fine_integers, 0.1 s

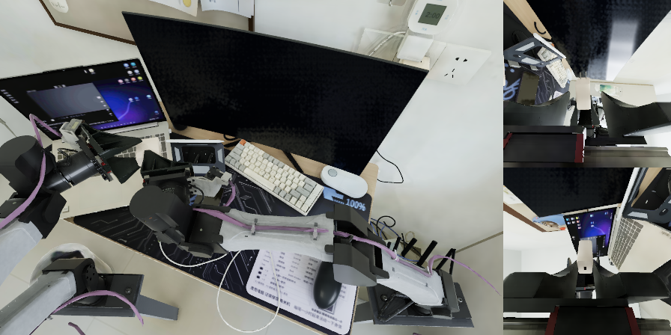R 241 230 241, 97 25 -7, -9 8 -99, 29. L 258 266 247, 71 -70 -11, 5 -11 99, 67. Camera -86 -6 717, 54 3 -84, 3 -100 -2
24094,23019,24127,-13115,11163,-9211,2891,25815,26570,24730,16012,6303,6278,6653

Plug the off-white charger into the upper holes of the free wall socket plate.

23714,22968,24266,-13043,11179,-9163,0,25797,26554,24755,16012,6268,6286,6708
